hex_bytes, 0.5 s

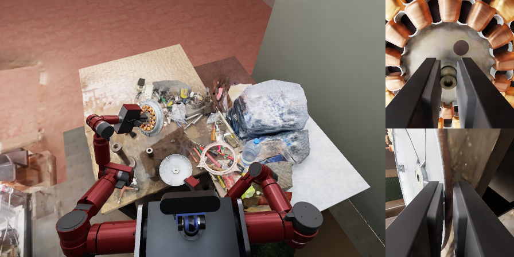R -37 1239 401, -57 53 63, 36 85 -39, 7. L -260 909 635, 57 65 50, -49 76 -42, 11. Camera 1315, 0 85 53, 100 0 0

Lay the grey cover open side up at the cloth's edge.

812A4D9797447EE7BCFFF8017FC7FF800800800FFF
